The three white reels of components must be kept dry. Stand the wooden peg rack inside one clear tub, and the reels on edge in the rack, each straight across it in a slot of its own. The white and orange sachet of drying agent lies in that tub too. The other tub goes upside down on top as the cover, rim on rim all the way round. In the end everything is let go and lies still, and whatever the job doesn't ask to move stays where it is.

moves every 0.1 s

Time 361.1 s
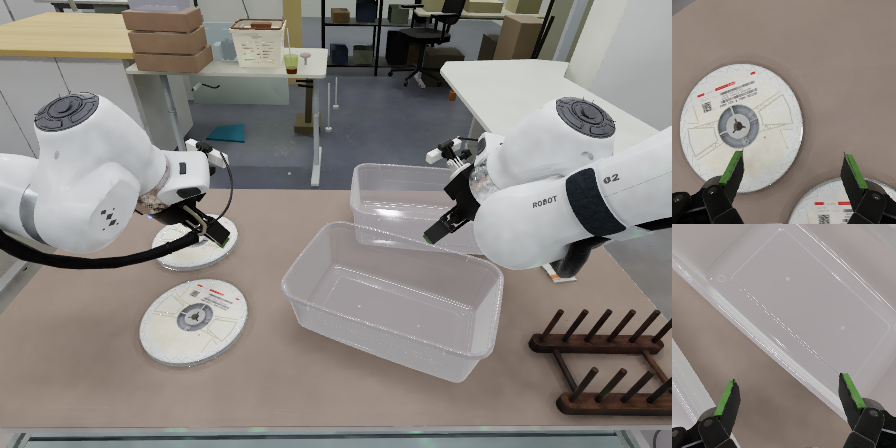C539 R557615396482586548578483560088e605503275 L443618394516588545585511449088e401503274

R507499495498502500500
R514497491496504500500
R531495484492509499500
R542494480489512499500
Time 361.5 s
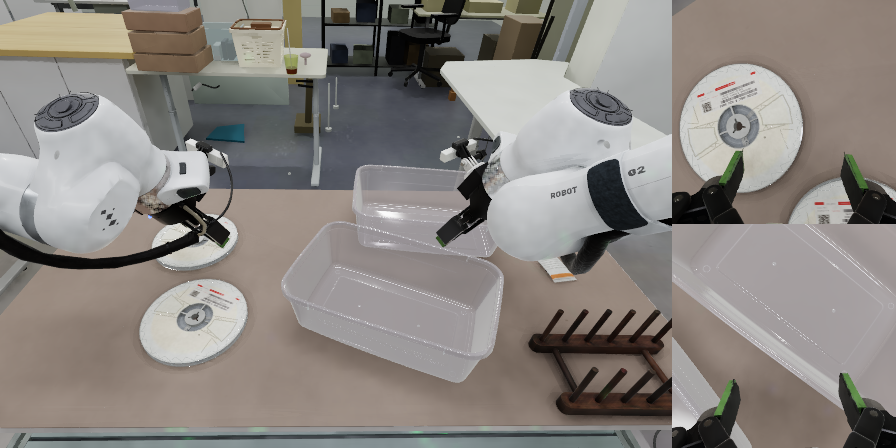C539 R566614392486590542584488553088e607503270 L443618394516588545585511449088e401503274

R557499483485515498482
R562502490484517499482
R566508500484517499485
R563510506485516498495
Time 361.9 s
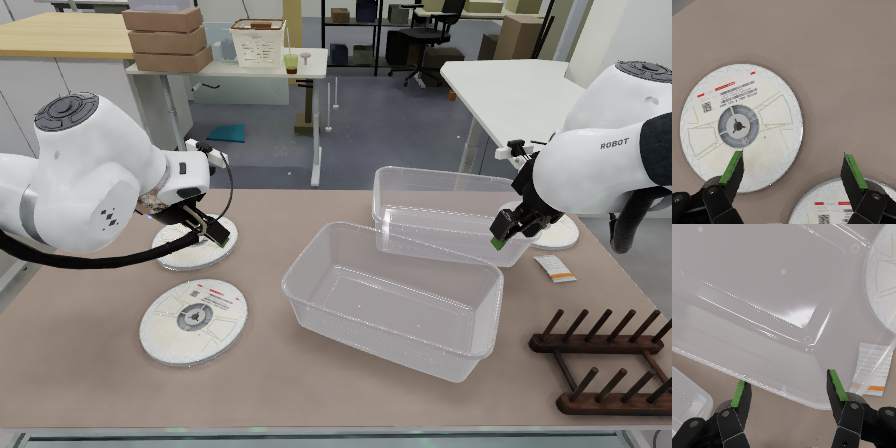C539 R592615388495597523594497533070e608503267 L443618394516588545585511449088e401503274

R560513508485515498500
R556515507485514498500
R545512506489511499500
R537508505491509499500
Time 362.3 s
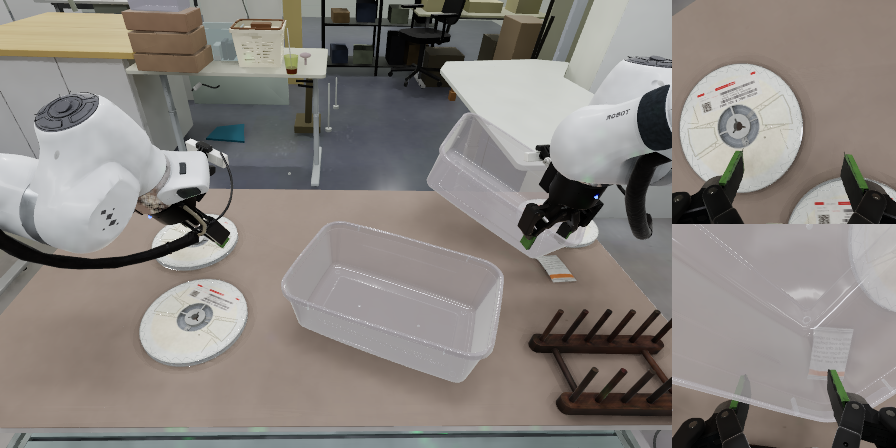C539 R607619390499600509598500519070e608503276 L443618394516588545585511449088e401503274

R500500500500500500500
R500500500500500500500
R468496494505499500500
R476496494504499500500
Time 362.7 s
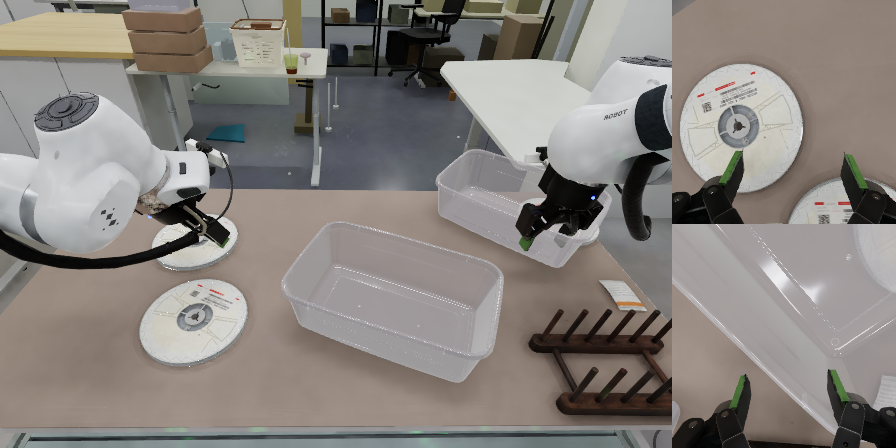C539 R605619389499600508599500516070e607503276 L443618394516588545585511449088e401503274

R509500498
R507500504
R497500501
hold
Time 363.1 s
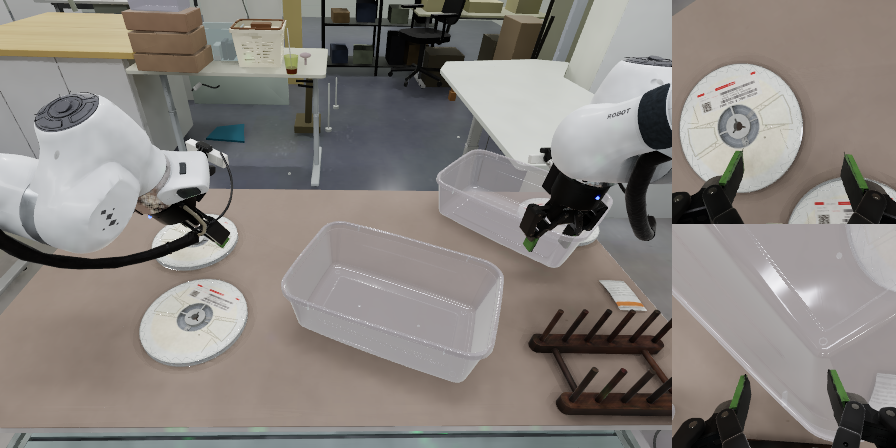C539 R607619389499600507599500515070e608503276 L443618394516588545585511449088e401503274

hold
hold
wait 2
R497499503500497499500
R494499507500494498500
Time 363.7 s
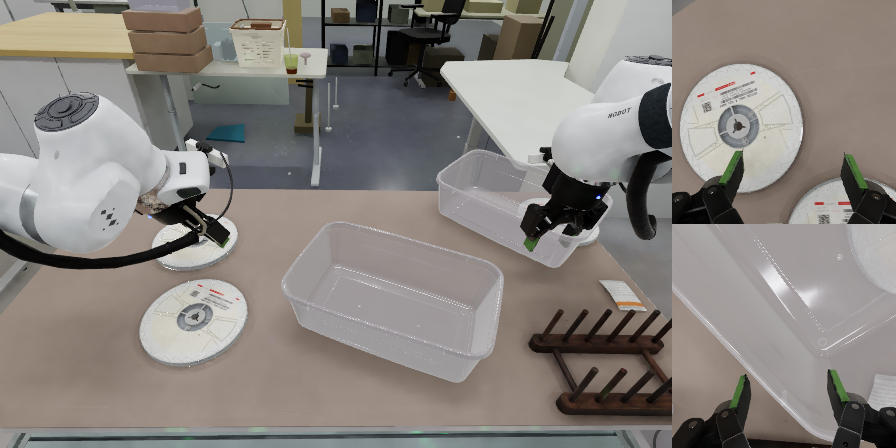C539 R607619389500600508598499518070e607503277 L443618394516588545585511449088e401503274

R488498514500488496500
R485499520499484494500
R483498523499483494500
R483497524498482493500
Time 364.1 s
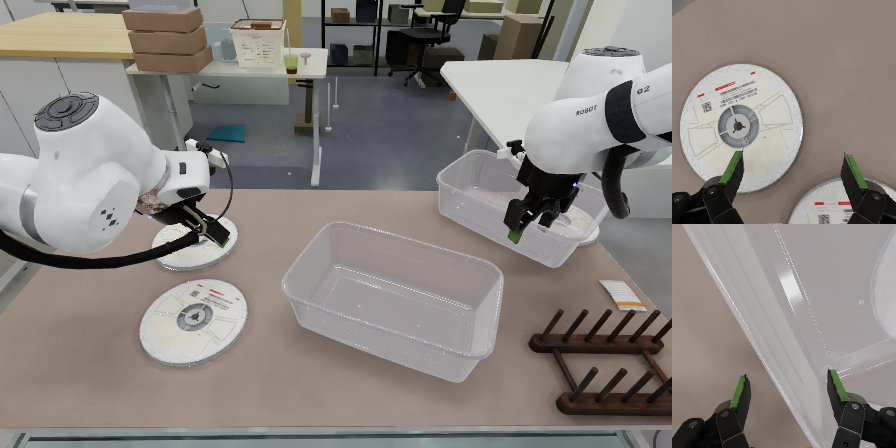C539 R600618397505600507591492542070e606503284 L443618394516588545585511449088e401503274

R484497523499481493475
R483497522499482493475
R486498519499485495478
R489498516499488495487
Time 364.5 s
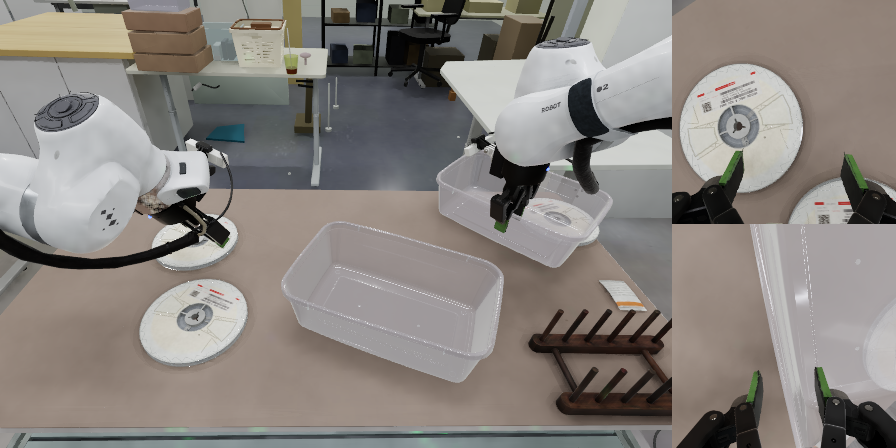C539 R594617405512599508576486563047e604504291 L443618394516588545585511449088e401503274

R494499512499491496500
R496500507500494497500
R498500504500498499460
R499500503500500500460
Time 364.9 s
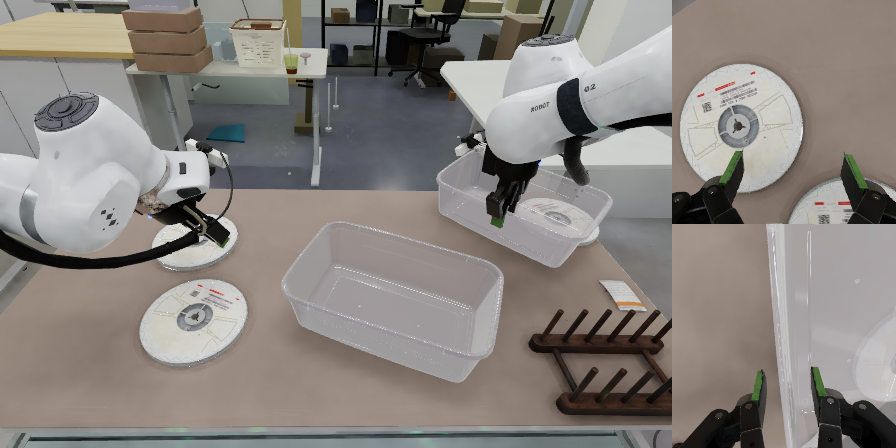C539 R592616408514599509571484568038e603505294 L443618394516588545585511449088e401503274

R498501502500500500460
R498501502500500500467
R499501501500500500476
R499501501500500500486
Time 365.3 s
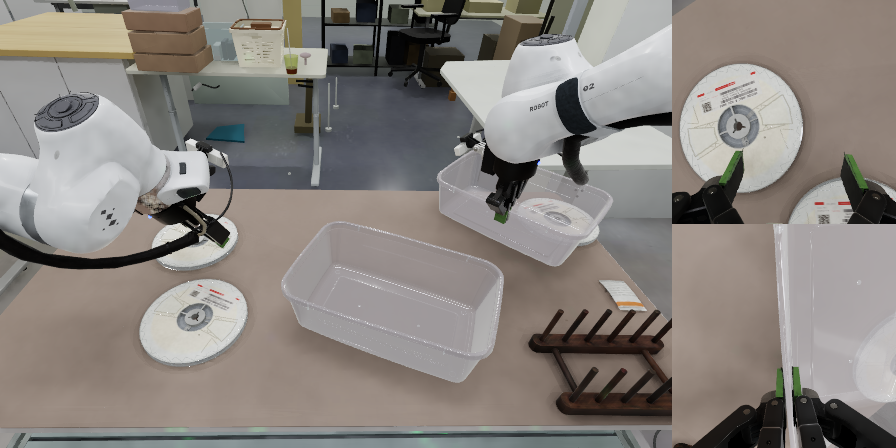C539 R592616408514599509571484568007e603505294 L443618394516588545585511449088e401503274

R500501501500500500493
R500501501500500500493
R500501501500500500493
R497494501
R495487500
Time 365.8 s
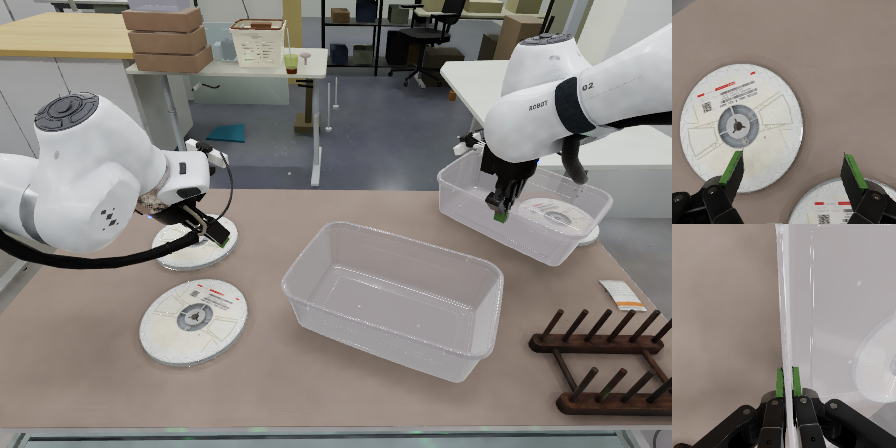C539 R592616408514599509571484568007e603505294 L443618394516588545585511449088e401503274

R485480498500496500493
R478477496500493500493
R468486493500489501493
R465496493500486502493
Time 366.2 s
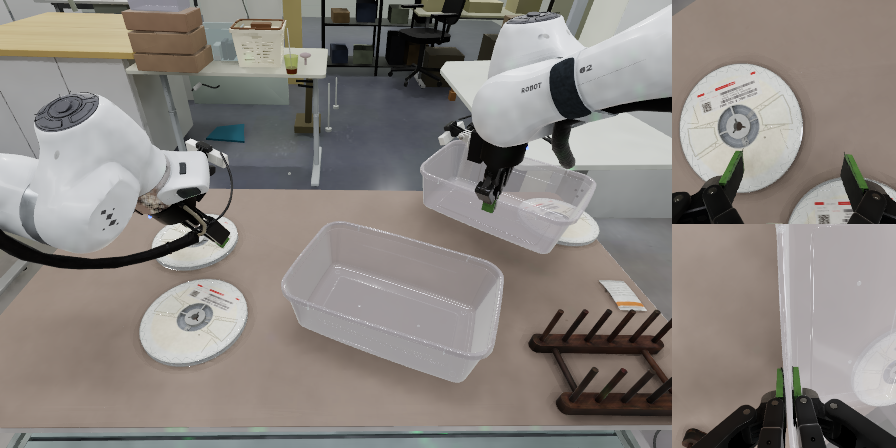C539 R581609407512599510562485577007e602504291 L443618394516588545585511449088e401503274

R462501494501484502493
R463499495501484502493
R464498496501484502493
R464499496500484502493
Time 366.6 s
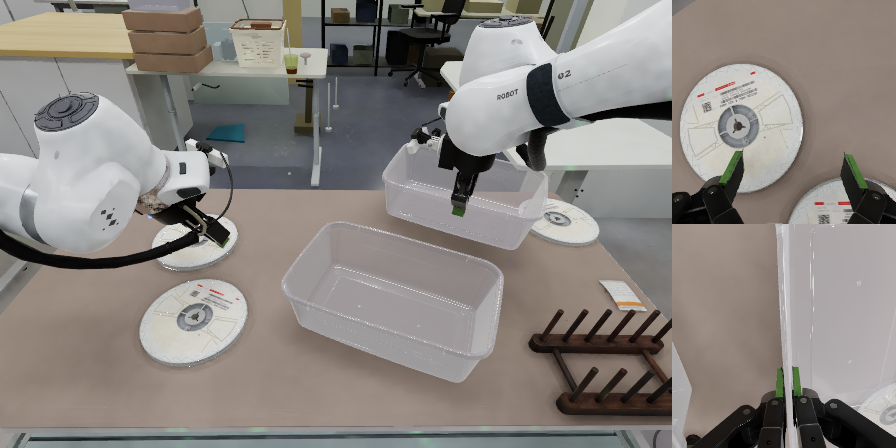C539 R565610404507599513542485590007e600504291 L443618394516588545585511449088e401503274

R464500499500484501493
R463499500500484501493
R466498501501485502493
R469499500501486502493
